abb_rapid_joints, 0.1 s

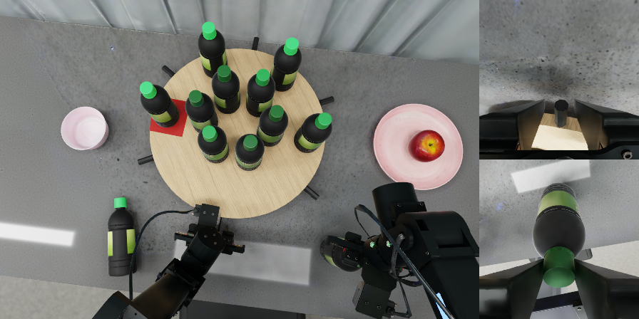R joints 2 96 66 -74 -5 -159, 230 -226 207, -26 9 -96, -33 -95 0, 28. L joints -36 122 34 28 -3 -26, 287 60 25, 44 -24 -87, 19 97 -17, 38. Camera 314 1 853, 18 1 -98, 0 -100 -1
T_ROB_R: MoveAbsJ [2.4,96.4,65.9,-74.3,-5.3,-158.7], vmax, fine, tool0;
T_ROB_R: g_MoveTo 28.5;
T_ROB_L: MoveAbsJ [-35.7,121.9,33.6,27.7,-3.5,-25.6], vmax, fine, tool0;
T_ROB_L: g_MoveTo 38.5;

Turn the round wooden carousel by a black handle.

T_ROB_R: g_MoveTo 0.0;
T_ROB_L: MoveAbsJ [-35.5,116.5,31.7,24.9,-4.0,-25.6], vmax, fine, tool0;
T_ROB_L: g_MoveTo 41.6;
